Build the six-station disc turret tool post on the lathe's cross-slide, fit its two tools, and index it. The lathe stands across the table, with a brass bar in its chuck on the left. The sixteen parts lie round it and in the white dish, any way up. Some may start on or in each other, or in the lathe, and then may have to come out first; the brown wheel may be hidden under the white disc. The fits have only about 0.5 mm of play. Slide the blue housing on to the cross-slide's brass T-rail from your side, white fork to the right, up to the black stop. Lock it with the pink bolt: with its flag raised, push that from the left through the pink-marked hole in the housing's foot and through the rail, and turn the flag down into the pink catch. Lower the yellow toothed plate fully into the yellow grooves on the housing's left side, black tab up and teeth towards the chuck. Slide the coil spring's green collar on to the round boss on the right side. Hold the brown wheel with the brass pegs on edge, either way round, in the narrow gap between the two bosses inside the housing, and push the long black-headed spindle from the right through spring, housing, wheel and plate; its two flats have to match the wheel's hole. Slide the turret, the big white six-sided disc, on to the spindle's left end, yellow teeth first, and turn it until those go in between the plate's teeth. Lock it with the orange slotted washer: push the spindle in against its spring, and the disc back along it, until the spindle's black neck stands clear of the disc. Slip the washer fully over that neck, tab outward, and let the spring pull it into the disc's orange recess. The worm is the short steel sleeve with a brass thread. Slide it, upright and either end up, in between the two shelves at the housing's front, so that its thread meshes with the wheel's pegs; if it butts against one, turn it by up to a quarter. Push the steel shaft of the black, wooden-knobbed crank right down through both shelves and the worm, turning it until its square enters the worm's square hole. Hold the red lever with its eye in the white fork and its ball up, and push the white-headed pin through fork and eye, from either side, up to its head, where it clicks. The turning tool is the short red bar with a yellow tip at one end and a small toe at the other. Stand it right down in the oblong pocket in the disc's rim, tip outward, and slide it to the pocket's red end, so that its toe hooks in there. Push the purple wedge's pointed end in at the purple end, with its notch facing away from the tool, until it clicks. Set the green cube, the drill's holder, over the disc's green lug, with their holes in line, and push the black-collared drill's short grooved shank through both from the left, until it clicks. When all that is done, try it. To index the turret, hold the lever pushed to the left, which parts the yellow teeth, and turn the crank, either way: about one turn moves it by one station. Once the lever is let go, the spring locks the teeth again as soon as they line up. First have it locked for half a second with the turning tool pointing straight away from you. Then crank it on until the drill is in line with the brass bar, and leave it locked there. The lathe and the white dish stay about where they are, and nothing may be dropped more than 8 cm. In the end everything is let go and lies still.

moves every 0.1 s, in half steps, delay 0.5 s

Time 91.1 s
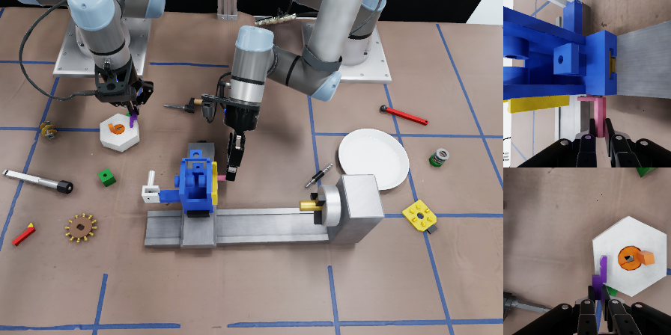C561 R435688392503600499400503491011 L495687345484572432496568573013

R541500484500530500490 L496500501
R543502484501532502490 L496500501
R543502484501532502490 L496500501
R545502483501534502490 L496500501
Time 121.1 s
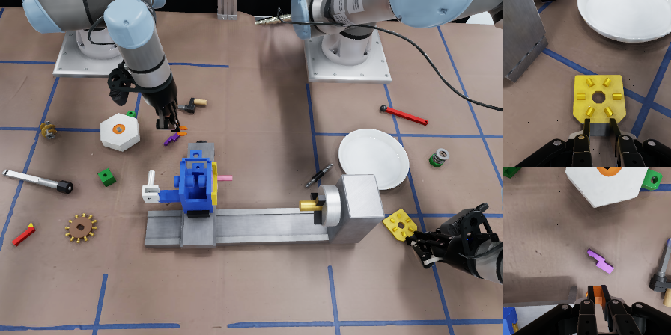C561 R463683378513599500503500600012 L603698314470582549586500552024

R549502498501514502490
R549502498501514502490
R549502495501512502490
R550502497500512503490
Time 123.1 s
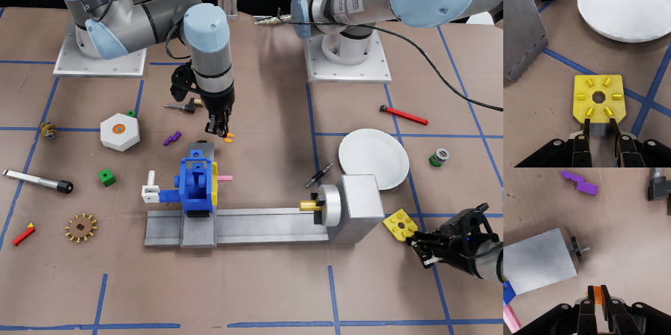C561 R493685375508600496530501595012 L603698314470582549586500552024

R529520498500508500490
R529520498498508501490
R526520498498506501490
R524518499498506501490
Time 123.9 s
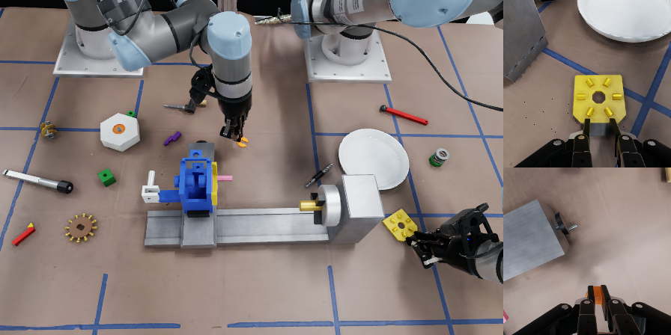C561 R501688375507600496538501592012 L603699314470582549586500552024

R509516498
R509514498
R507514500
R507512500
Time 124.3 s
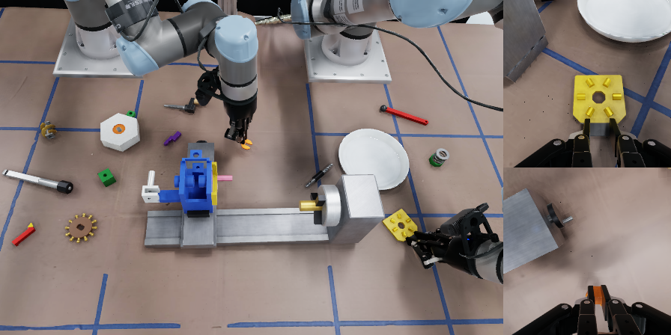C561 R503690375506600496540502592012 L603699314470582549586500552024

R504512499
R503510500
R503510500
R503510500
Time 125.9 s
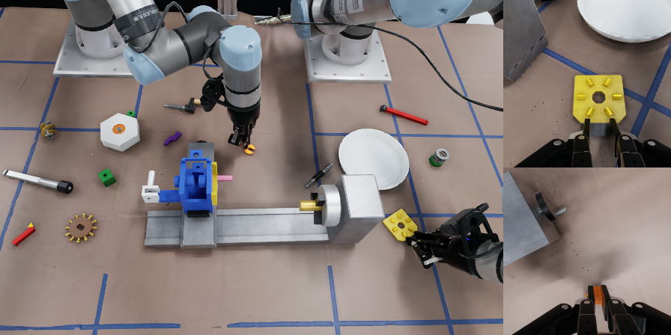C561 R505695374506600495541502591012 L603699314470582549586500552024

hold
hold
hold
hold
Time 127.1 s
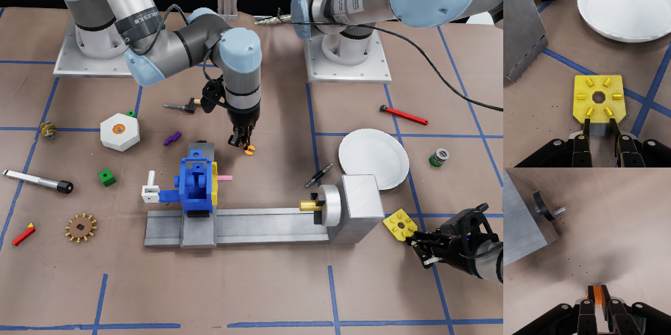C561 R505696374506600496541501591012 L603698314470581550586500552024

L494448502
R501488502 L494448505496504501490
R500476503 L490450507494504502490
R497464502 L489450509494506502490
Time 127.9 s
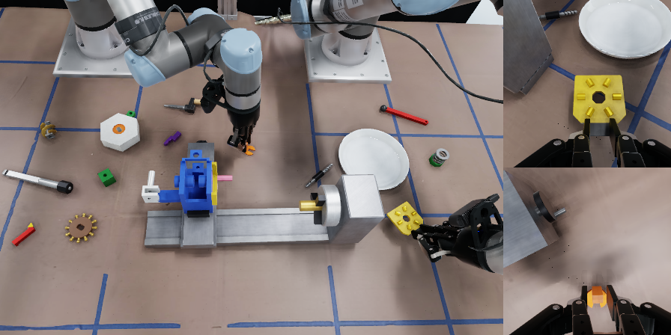C561 R505696374506600496541501591026 L602688315470582549586501551024

R469468509500482503507 L486452511495504504490
R463476511500478503500 L487452513494504505490
R459482512498476504500 L487452513494504505490
R455486514498474504500 L487452513492506503490
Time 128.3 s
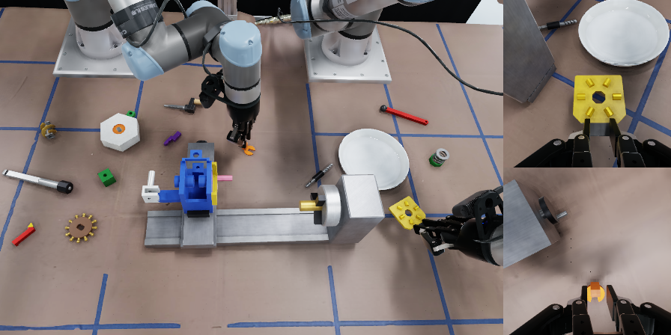C561 R504691375506600496540501592026 L601682316471583548587503549024

R455490514498474504500 L487454513494506502490
R454492513498472504500 L487452513494506502490
R453494514498472504500 L484452512494506502490
R453494514498472504500 L484452512492506503490
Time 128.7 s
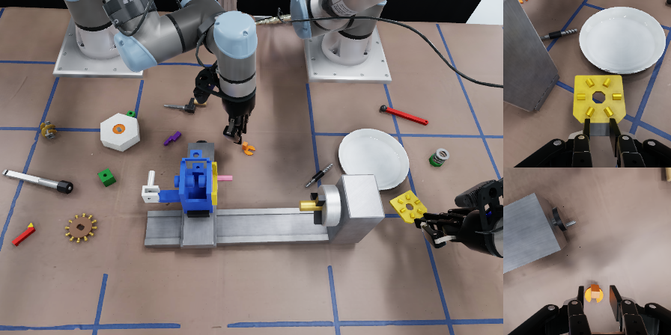C561 R501687376505600496532502595033 L599677318470583547588505547024

R453496514498472504500 L484454512492506503490
R453496514498472504500 L481454512492506503490
R453496514498472504500 L480456513491508505490
R453498514498470504500 L478456514491508505490
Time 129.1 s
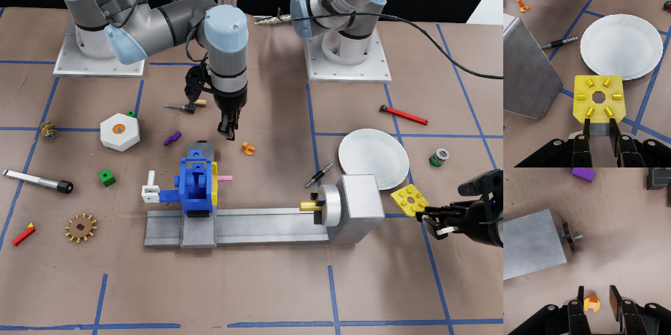C561 R495686378504600496521503598033 L598672319471584545589507545024

R454498513498472504500 L478458514491508505490
R454498513498472504500 L475458514489510506490
R454498513498472504500 L474460515489510506490
R453498514498472504500 L473460514488512507490
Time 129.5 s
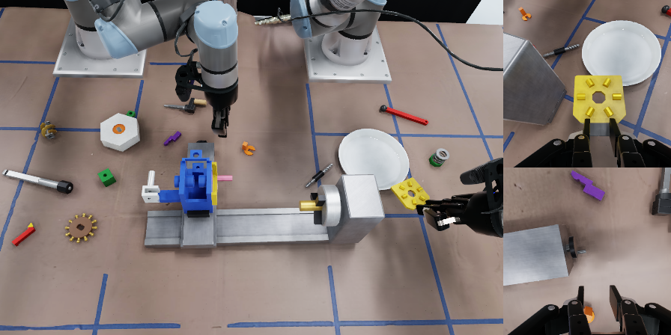C561 R490686379503600495509504599033 L596667321470585544590510542024

R454498513498472504500 L473462514488512507490
R453498514499472506500 L471462515488512507490
R453498514499470506500 L468464514488512507490
R453498514499470506500 L467466516485512507490
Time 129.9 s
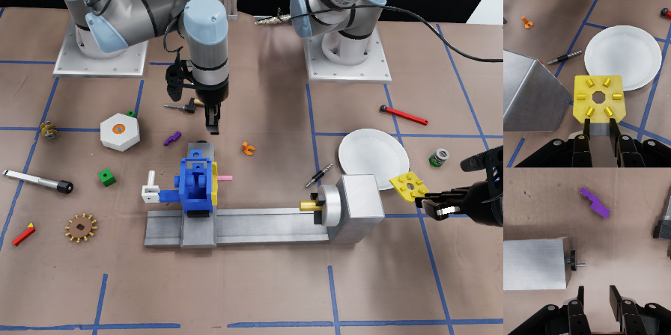C561 R484686381502600495497505600033 L593662323470586542591513538024

R453500514498472504500 L467468516485512507490
R453500514498472504500 L465470517485514507490
R453500514498472504500 L462470516483514508490
R453500514498472504500 L462472516483516508490
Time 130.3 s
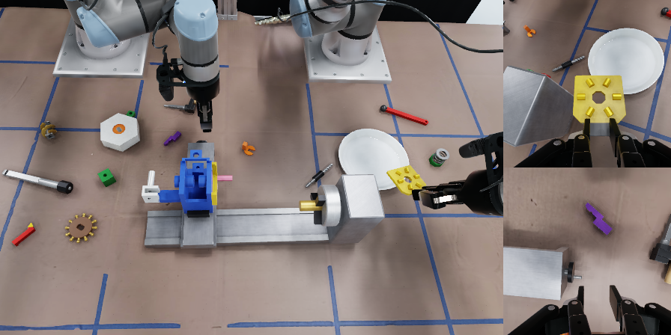C561 R479685383501600494485506599033 L590658324470587539593518533024

R454500513498472504500 L462474516485516509490
R453500514498472504500 L461476515485516509490
R453500514498472504500 L459476516485516509490
R453500514498470504500 L458478515482516509490
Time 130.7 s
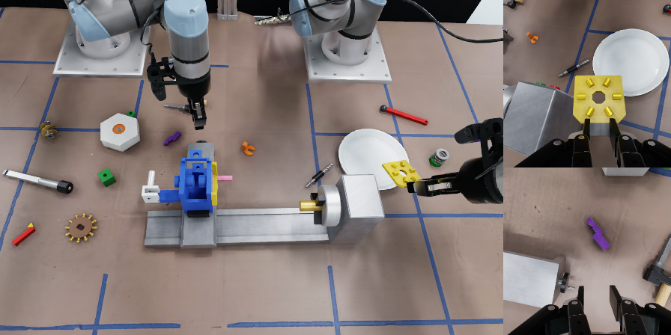C561 R473685384500600494473506596033 L586654326469588535594522527024

R454500513498472504500 L459478516482516509490
R453500514498472504500 L457480516482516509490
R453500514498472504500 L457482516482518509490
R453500514498470504500 L455484517482518509490
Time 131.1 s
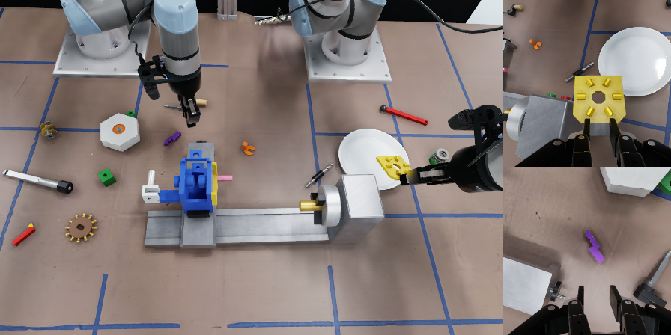C561 R468685386499600493462506592033 L581651328468589532594527519024

R455500514498472504500 L457486516482518509490
R454500513498472504500 L457486516480518510490
R453500514499472506500 L455486514480518510490
R453500514499472506500 L454486515480518510490
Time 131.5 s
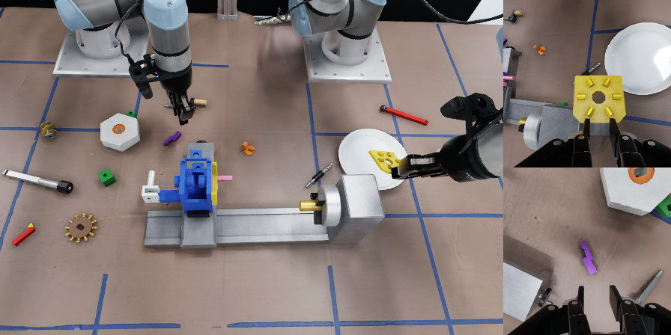C561 R463685387498600492451506587033 L576649330466590528594532511024

R453500514498472504500 L455488514480518510490
R454500515498472504500 L455488514480518510490
R454500515498472504500 L454490515480518510490
R453500514498470504500 L454490515480518510490
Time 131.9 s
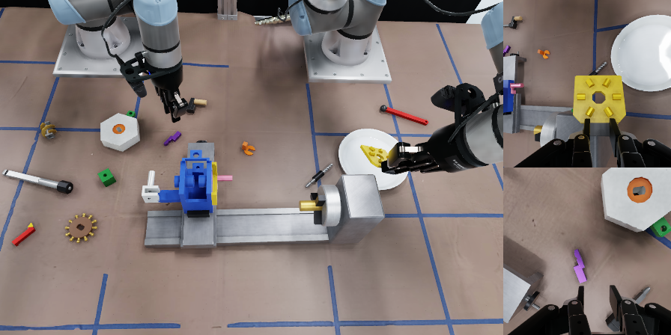C561 R457685389497600491440506580033 L571648332465591523593536501024

R454502513498472504500 L455490514482518509490
R454502513498472504500 L454490513480518510490
R453502514498472504500 L454490513480518510490
R453500514498470504500 L451490512480520510490
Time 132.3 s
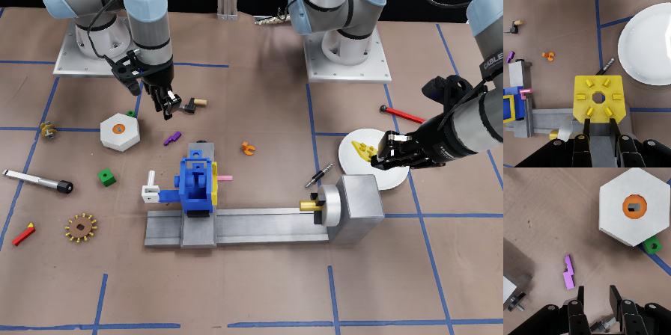C561 R452685391497599490431505572033 L566647334462591519591540491024

R454500515498472504500 L454490513480518510490
R455500514498472504500 L453492511480520510490
R455500514498472504500 L453492511480520510490
R454500515499470506500 L450492511480520510490
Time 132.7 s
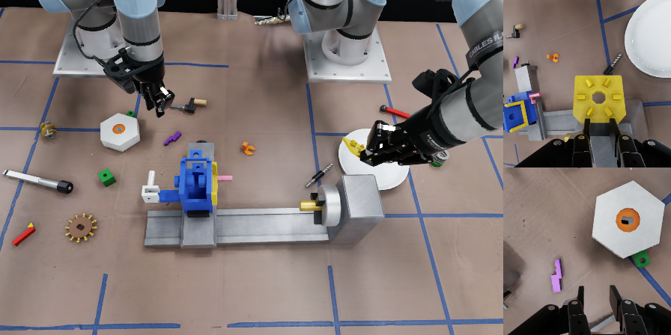C561 R446685392496599489423504564033 L560646336460590515589542481024

R455502514499472506500 L452492509480518510490
R454502515499472506500 L452494509480518510490
R454500515498472504500 L452494509479518511490
R454500515498470504500 L450494508479520511490
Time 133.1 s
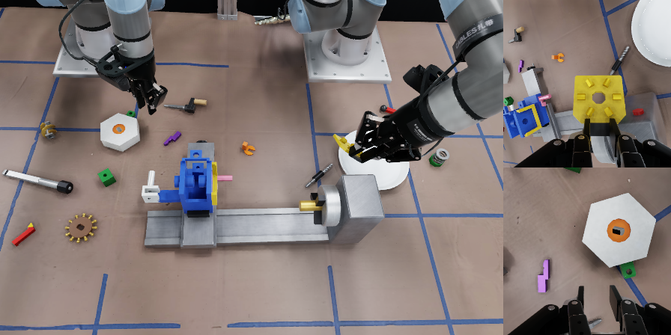C561 R441685394496599488416503554033 L555645337457590511585544471024

R455500514500472503500 L452494507480520510490
R467500513500478503500 L452496507480520510490
R477500510501486502500 L452496507480520510490
R488500507501492502500 L449496506479520511490
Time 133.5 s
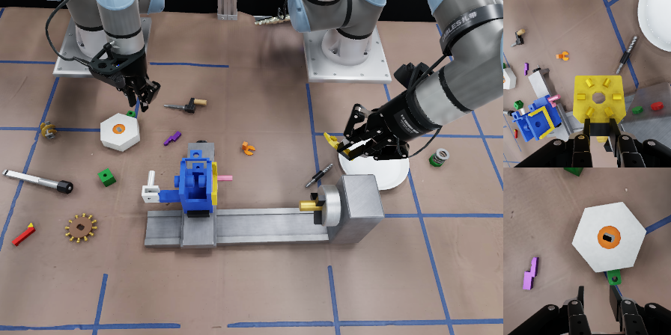C561 R435685395495599486410502543033 L549644338454588507580545461024

R494502505 L451496505479520511490
R497502502 L451496505479520511490
L451498505479520511490
L450498503479520511490
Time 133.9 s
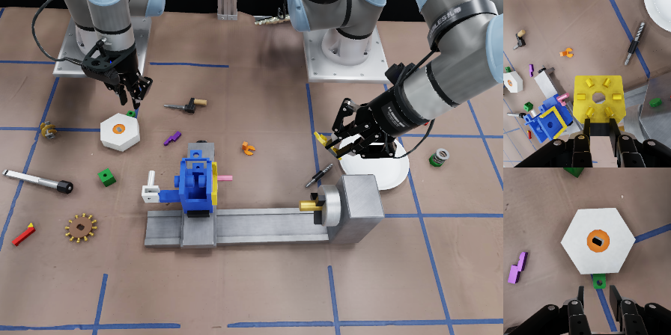C561 R430685397496599485406501533033 L543644339450587504574545451024

L451498502480518510490
L451500502480518510490
L451500502479520511490
L450500501479520511490
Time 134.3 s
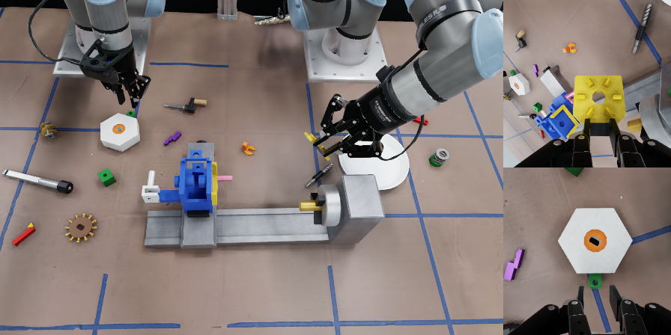C561 R430685397496599486405500531033 L538644340446584501568544441024

L451500502479520511490
L450500501479520511490
L450500501479520511490
L450502501479520511490
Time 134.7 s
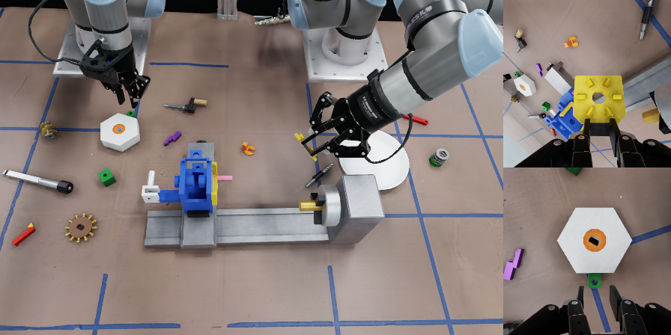C561 R430685397495599486405500531033 L532644340443582498561541432024

L452502499480520510490
L452504499480520510490
L450502498480520510490
L450502498479520511490
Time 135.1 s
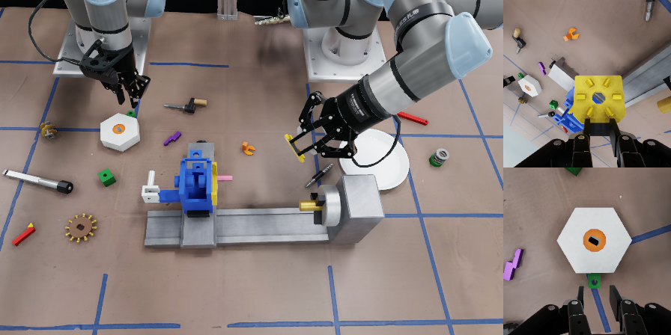C561 R430685397495599486405500532033 L526644340439579496553537424024

L452502497480520510490
L452502497480520510490
L452502497480520510490
L449502496479520511490
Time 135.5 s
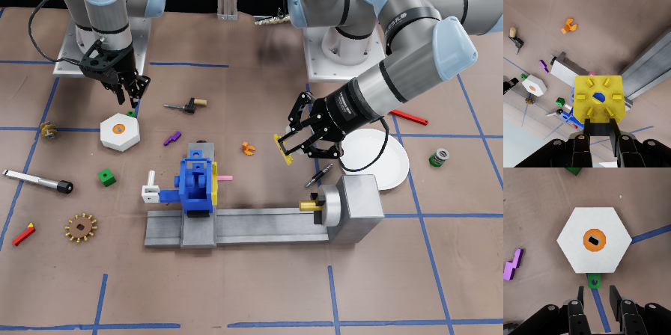C561 R430685397495599486405500532033 L520645340435576495545533417024

L452500497480518510490
L451500495479518511490
L451498495480520513490
L450498493480520513490
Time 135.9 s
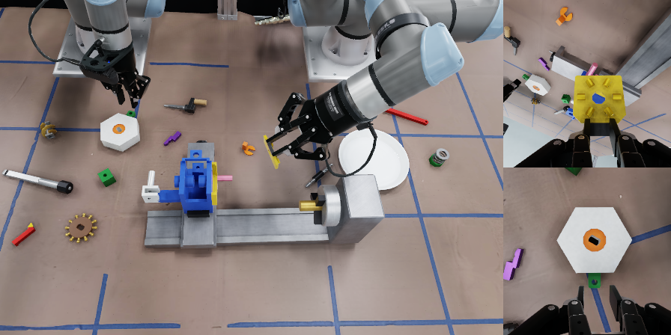C561 R430685397495599486405500532033 L515645340431572494536527411024

L452498494481520512490
L453496491480520510490
L453492488480518510490
L455488484480518510490
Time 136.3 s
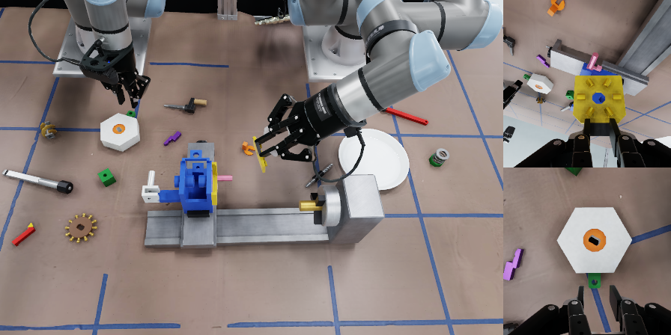C561 R430685397495599486405500531033 L509645339427569494528521406024

L458488485482516509490
L465490487486514508490
L469490486488512507490
L472490486489512506490
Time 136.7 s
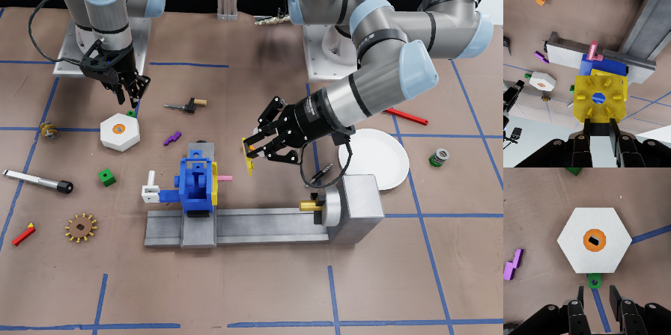C561 R430685397495599486405500531033 L503645339424564495519515403024

L473490485489510506490
L475492487489510506490
L476492485489508506490
L477492487491508505490
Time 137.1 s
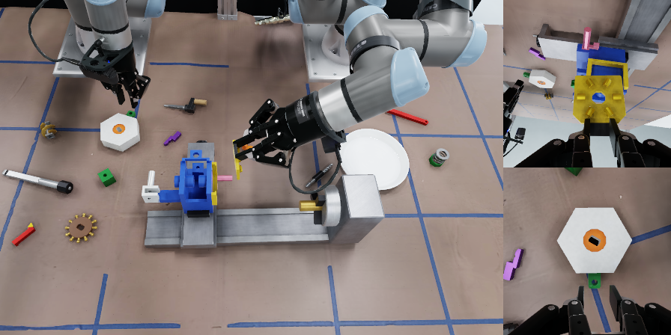C561 R430685397495599486405500531033 L498644337421561495512509401024

L480492487491508505490
L483494491492506503490
L487498493494504502490
L488500494
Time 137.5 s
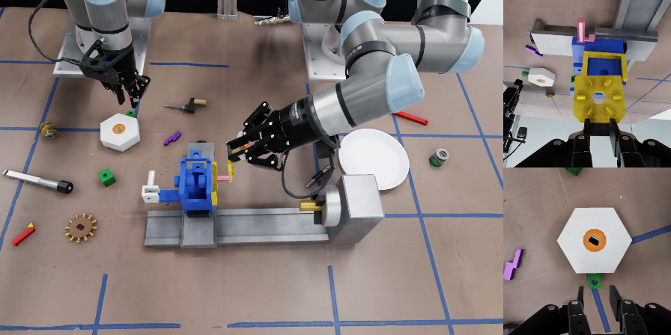C561 R430685397495599486405500531033 L495643336420559496508505400024

L489504496
L489504496
L490506497
L490506497
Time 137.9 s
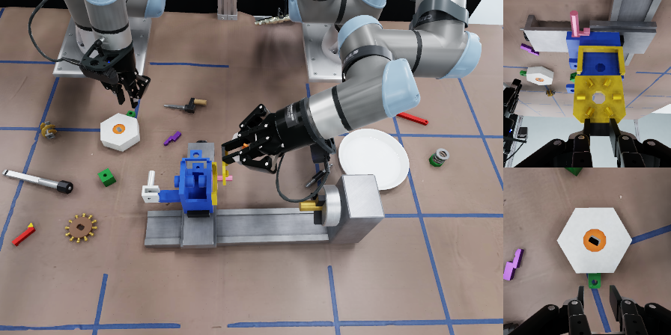C561 R430685397495599486405500531033 L493643335419558497505502400024

L493506498
L493506498498502501490
L493504498
L493504498
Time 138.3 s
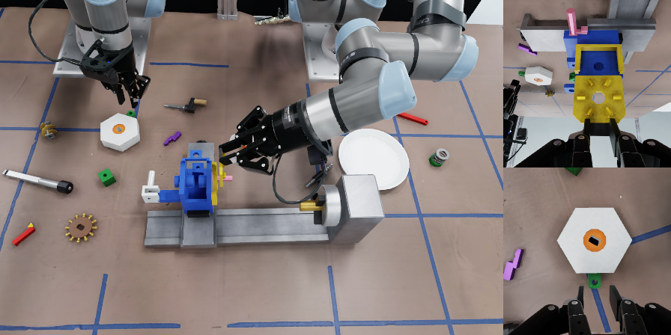C561 R430685397495599486405500531033 L492644334418558497505501400024

L493504498
L493504498
L493504498
L493504498
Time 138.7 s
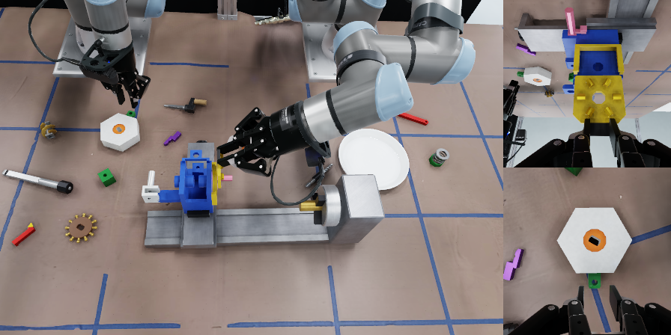C561 R430685397495599486405500531033 L491644334418558497505501400024

L493504498
L493504498
L494502499
L496502498
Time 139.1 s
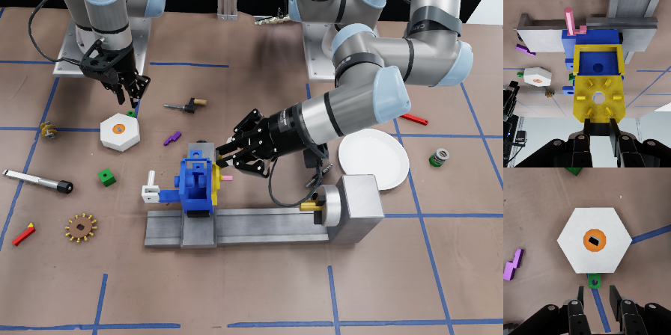C561 R430685397495599486405500531033 L491645334418557497504500400024

L497500500
hold
hold
hold
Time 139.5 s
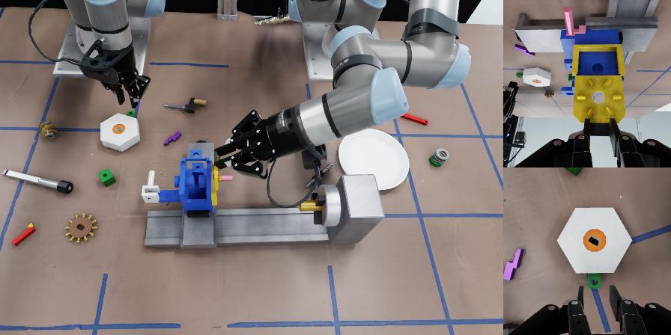C561 R430685397495599486405500531033 L490646334418557497504500400024

R500510500 L497500500
R500520497 L494500499
R500528497 L493502500
R500534497 L492502499
R499530498 L493502500
R499528498 L494502499
R498528497
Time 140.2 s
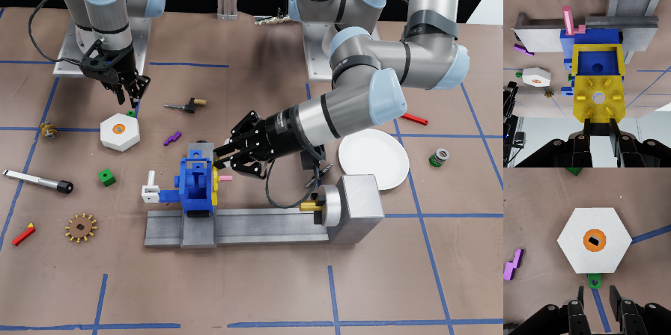C561 R430686397495599486405500531033 L489646334418557497504500400024

R498526497
R499526496
R500524497
R500522497
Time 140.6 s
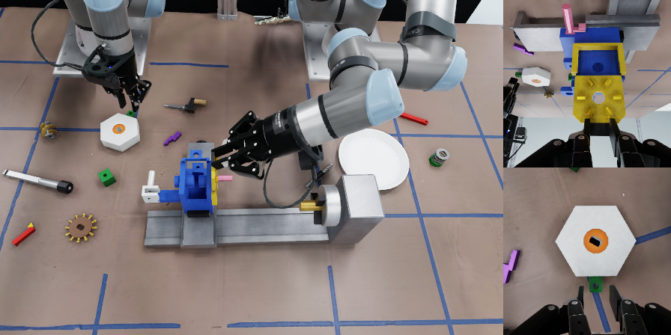C561 R430689397495599486405500531033 L488646334418557497504500400024

R499520498
R499518498 L502502499
R499514498
R499512498
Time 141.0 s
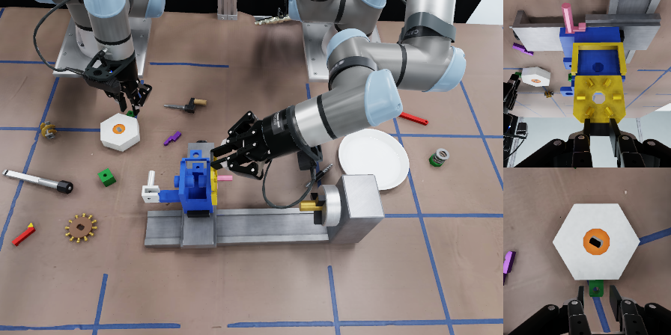C561 R429692396495599486405500531033 L488646334418557497504500400024

R500512500 L502504499
R500510500 L502506499
R500510500 L502506499
R500508500500500500466 L502506499
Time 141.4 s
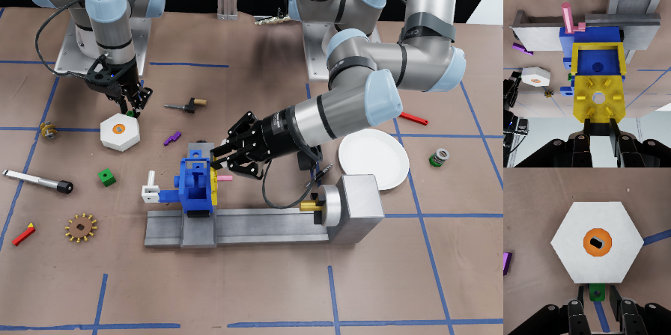C561 R429695396495599486405500531033 L488646334418557497504500400024

R500506500500500500466 L502506499
R500504500500500500466 L500504500
L500504503
R500502500500500500474 L501502504
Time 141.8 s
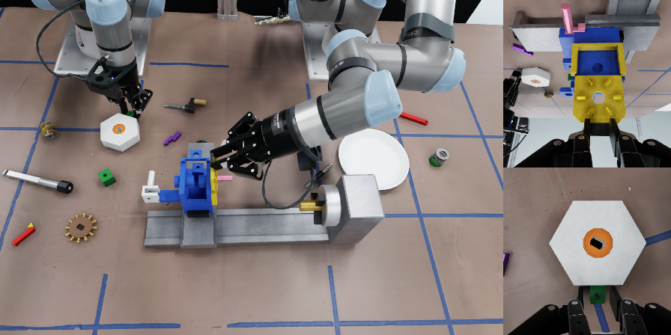C561 R429696396495599486405500531033 L488647333418557497504500400024

R498502501500500500481 L499502506
R498502501500500500481 L500502503
R498500501500500500481
R498500501 L500502500
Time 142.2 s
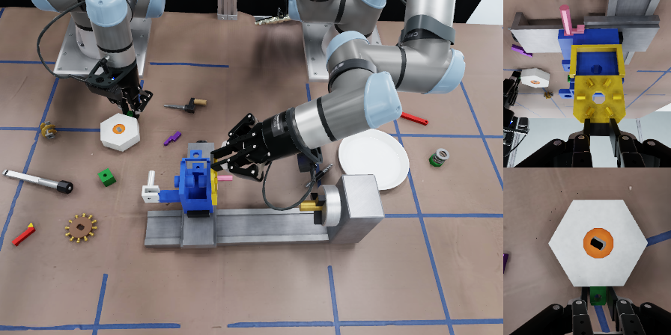C561 R429696396495599486405500531019 L488647333418557497504500400024

L500504500
L500506500
L500506500
L500504500
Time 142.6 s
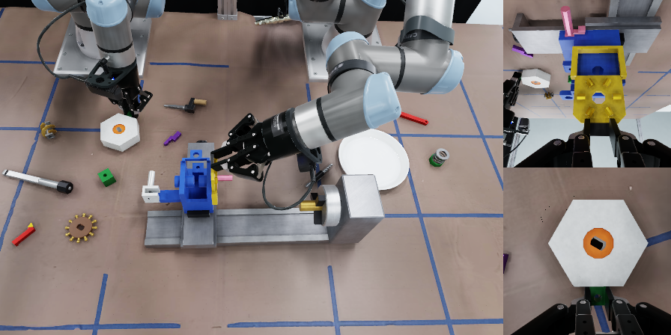C561 R429696395495599485405500531019 L488648334418557497504500400024

hold
hold
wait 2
R502488499 L499506498
R503476500 L500512500
